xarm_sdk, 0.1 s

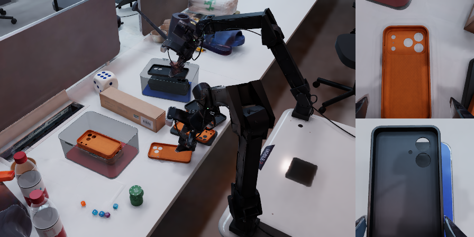R 534 -185 108, 46 14 -88, 25 -97 -3, 81. L 306 143 66, 51 18 -84, 35 -94 1, 87. Camera -120 866 853, 40 -66 -63, -85 -52 0
right.set_servo_cartesian([533.5, -184.9, 107.7, -178.1, -28.8, 13.3])
right.set_gripper_position(775)
left.set_servo_cartesian([306.5, 142.9, 66.1, 179.3, -32.8, 21.1])
left.set_gripper_position(836)

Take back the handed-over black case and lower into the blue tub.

right.set_servo_cartesian([538.8, -191.9, 83.9, -179.7, -28.4, 13.9])
right.set_gripper_position(652)
left.set_servo_cartesian([307.4, 147.5, 62.8, 180.5, -34.6, 21.8])
left.set_gripper_position(850)
